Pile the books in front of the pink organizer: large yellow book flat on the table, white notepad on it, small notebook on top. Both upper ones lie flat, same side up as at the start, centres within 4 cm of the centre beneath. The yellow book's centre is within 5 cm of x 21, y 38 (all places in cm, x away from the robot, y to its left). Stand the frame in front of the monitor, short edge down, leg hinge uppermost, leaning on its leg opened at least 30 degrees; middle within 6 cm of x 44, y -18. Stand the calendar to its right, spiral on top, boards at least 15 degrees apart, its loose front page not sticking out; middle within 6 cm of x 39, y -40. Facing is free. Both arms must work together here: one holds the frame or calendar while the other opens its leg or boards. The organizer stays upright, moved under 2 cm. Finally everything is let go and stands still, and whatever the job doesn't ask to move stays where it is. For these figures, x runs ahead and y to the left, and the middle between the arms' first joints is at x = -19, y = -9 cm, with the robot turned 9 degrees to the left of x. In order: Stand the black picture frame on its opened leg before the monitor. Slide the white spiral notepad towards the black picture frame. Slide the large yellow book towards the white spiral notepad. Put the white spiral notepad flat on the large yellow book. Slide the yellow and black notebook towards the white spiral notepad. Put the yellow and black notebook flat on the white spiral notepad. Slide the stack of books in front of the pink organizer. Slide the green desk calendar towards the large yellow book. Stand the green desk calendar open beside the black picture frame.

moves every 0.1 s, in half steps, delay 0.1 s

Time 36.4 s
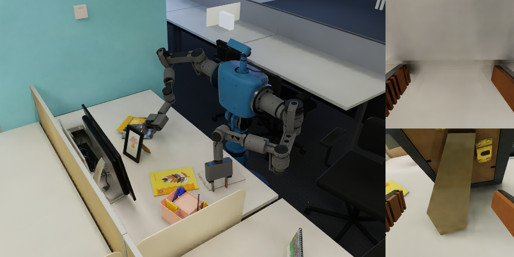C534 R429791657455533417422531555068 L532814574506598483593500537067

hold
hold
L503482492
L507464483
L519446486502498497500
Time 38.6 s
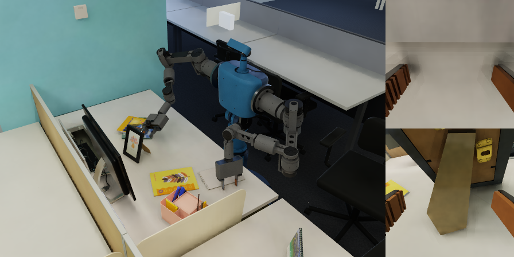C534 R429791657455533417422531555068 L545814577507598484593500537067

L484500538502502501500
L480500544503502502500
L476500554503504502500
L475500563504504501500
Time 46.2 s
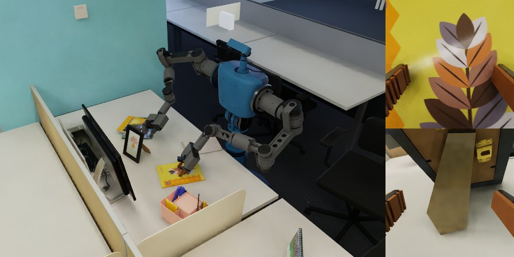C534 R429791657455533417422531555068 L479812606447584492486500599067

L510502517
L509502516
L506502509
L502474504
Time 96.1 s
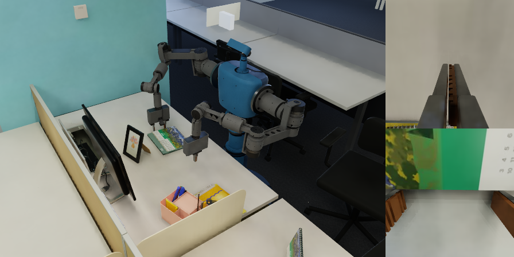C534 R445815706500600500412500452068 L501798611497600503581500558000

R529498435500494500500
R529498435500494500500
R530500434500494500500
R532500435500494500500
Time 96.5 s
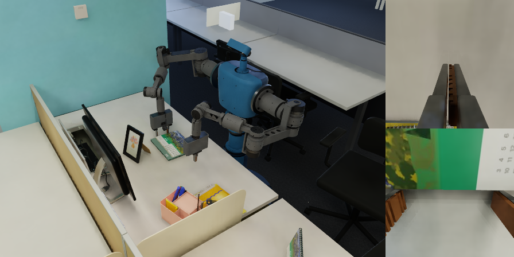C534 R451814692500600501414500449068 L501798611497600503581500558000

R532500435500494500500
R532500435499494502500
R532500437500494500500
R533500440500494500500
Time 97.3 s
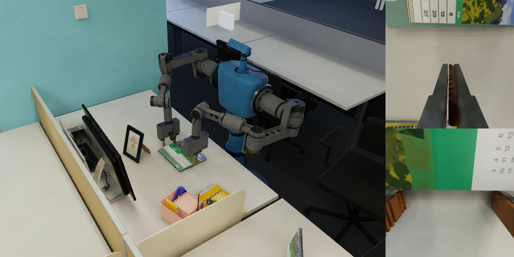C534 R463814668500600500418500443068 L501798611497600503581500558000

hold
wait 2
R499500502 L502538504
R498500503498498499500 L506574506
R494498501493498496500 L506566506501498498500
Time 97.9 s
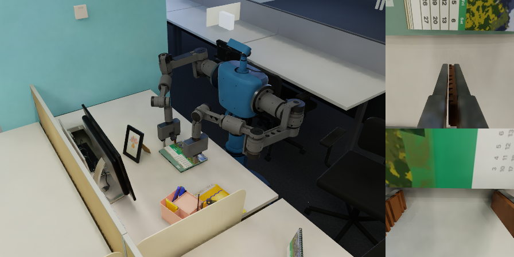C534 R463814668500600500418500443068 L501803611497600503581501558000

R494496498490500493500 L504550505
R494496498490500493500 L502536501
R495494497490500493500 L500528500
R497496498493500496500 L500514500
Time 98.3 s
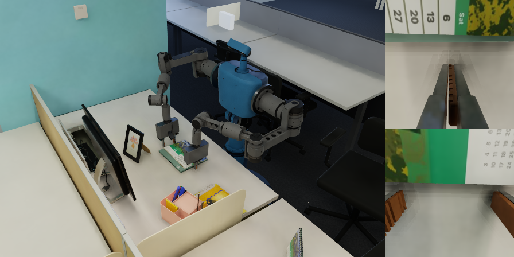C534 R462814667505600493419500442068 L502813612498600503581500559000

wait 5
L500502500
hold
hold
L500502500
hold
hold
L500502500
hold
L500502500
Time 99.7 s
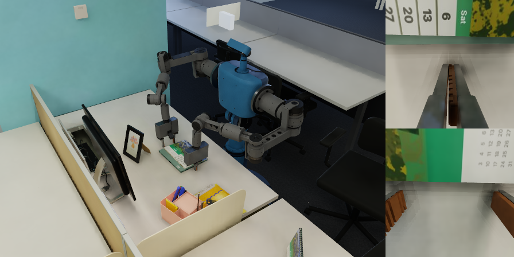C534 R462813667506599491419500442068 L502815612498600503581500559000

hold
L500502500
L500504500
L500500500
L500500500
L500500500
L500498500
L502496501
hold
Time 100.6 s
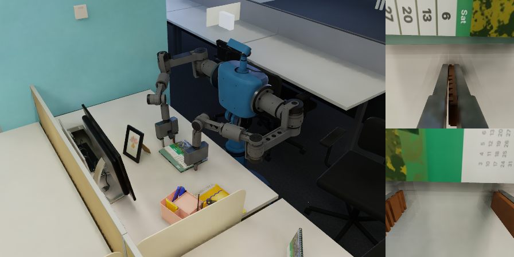C534 R462813667506599491419500442068 L502815612498600503581500559000

hold
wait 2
R506500492 L500502500
R513500485
R513500485
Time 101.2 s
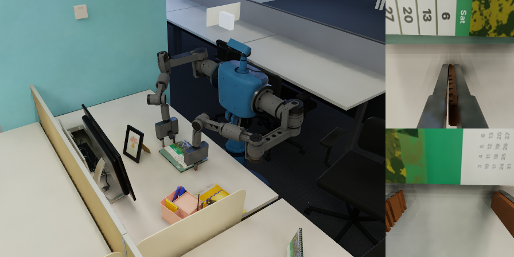C534 R463813666506599491419500442068 L502815612498600504581500559000

R510500485
R509500487
R511500488
R506500492
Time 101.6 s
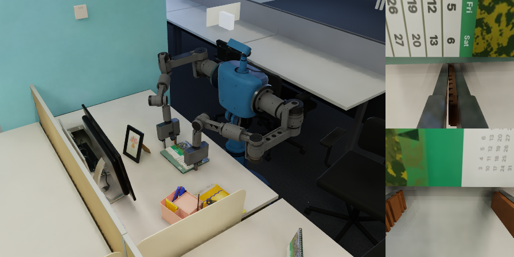C534 R464813663506599492419500442068 L502815611498600503581500559000

hold
hold
hold
R506500494
R509500490500498500500
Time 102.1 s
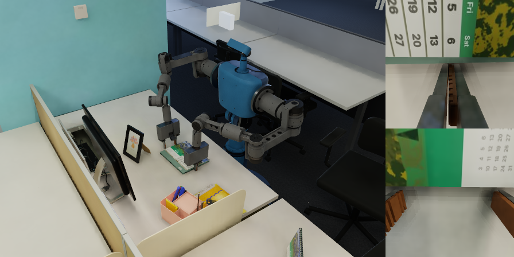C534 R464814663505600492419500442068 L502815611498600503580500559000

R507494490497498505500
R506488494491500510500
R505486496489500512500
R505484496489498512500
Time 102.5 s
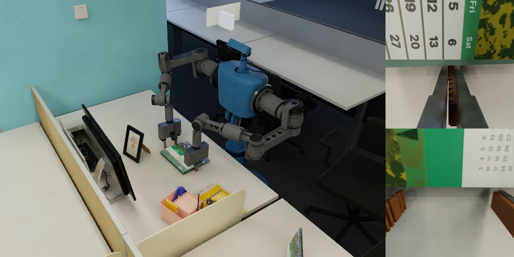C534 R465812662499599489419493442068 L503815610498600502580500560000

R505484496489498512500
R505486496489500512500 L498502503
R508486496489500512500 L498502503
R508486496489498512500 L498500503
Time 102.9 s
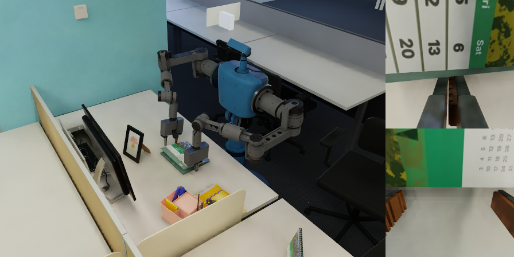C534 R465809662489598482420481443068 L503815610498600502580500560000

R507486497489498512500 L498500503
R508484496488498514500 L498500503
R508484496488498514500 L498500503
R509486497489498512500 L498500506
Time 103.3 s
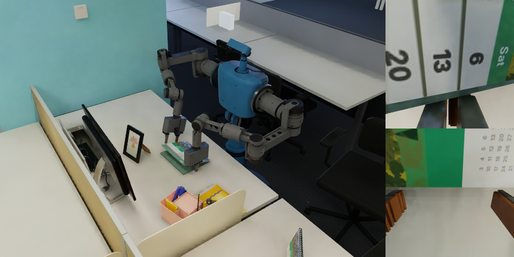C534 R466806662479595475423468445068 L503815610499600502580500560000

R509486497489498512500 L498500506
R509486497488498511500 L498500503
R498494511494500506500 L497500505
R487498523 L498500506
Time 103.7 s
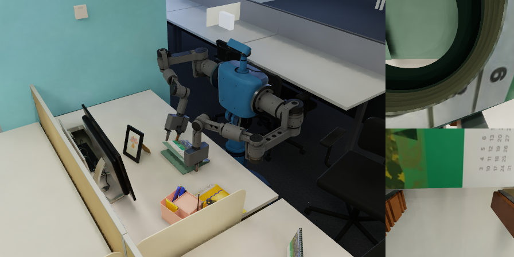C534 R467803663471590468426458448068 L502815610498600502580500560000

R481500528 L499500504
R477500530
R482500524495508489491
R487500520490514479491
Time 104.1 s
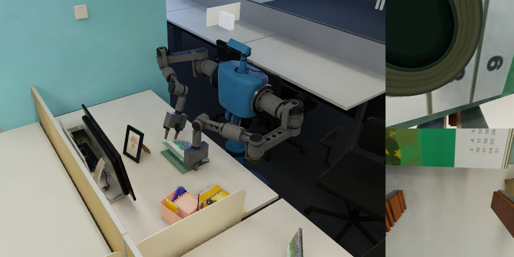C534 R464803668473590467426458448065 L502815611498600503581500559000

R493500510485526461479
R500500500482536444481
R502500497480540441494
R503500495480540441500
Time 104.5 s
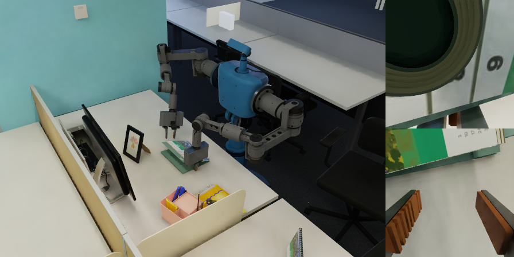C534 R464803669495591459407481469042 L502815611498600503581500559000

R503500495480540441500
R504500493479540442500
R507500493480542441500
R507502493483542440500
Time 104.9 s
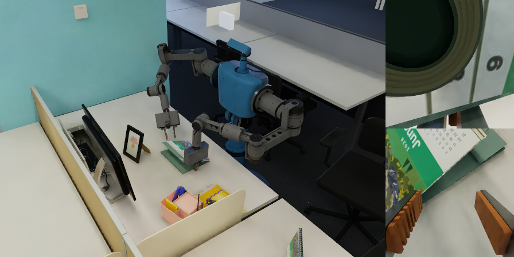C534 R466802667520579442403523498042 L502815611498600503581500559000

R504502493481542442500
R506502492483542440500
R503504492484542441500
R506504492484544441500
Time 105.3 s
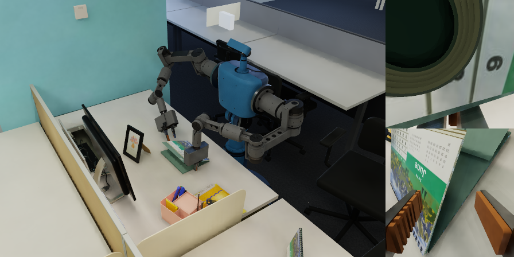C534 R467802665530558424426564520041 L502815611498600503581500559000

R504504498493526467500
R502504501501506491500
hold
hold
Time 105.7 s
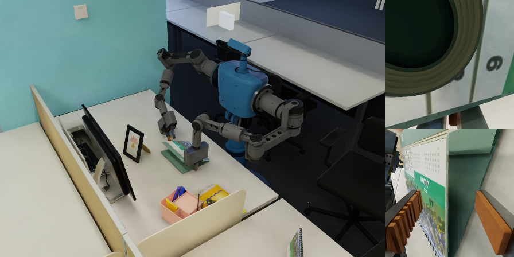C534 R468803664529549417444578526041 L502815611498600503581500559000

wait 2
R508502491 L504482493
R517506482 L509464487
R521508480500502500500 L517452471
R521510480 L527446460
